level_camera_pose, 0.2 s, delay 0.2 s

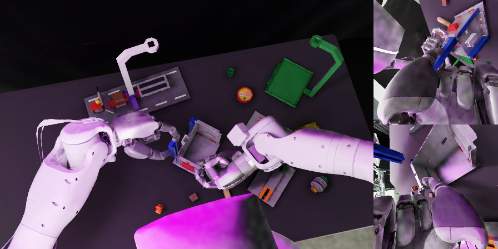R 28 971 183, -85 44 30, 38 11 92, 0, tips -41 -90 193, -41 -95 192, -28 -77 98, -6 -78 91, 12 -85 82. L -37 890 214, 65 70 -31, 41 2 91, 15, tips -43 85 193, -44 109 194, -26 79 99, -6 81 93, 13 87 83. Camera 1059, 0 96 30, 100 0 0
R507743296415544530538511592000t500500500i500500500m500500500r500500500l500500500 L491722304565570469541502591015t500500500i500500500m500500500r500500500l500500500

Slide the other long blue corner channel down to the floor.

Ri500499500 L491725304563571470541502591000t500499500
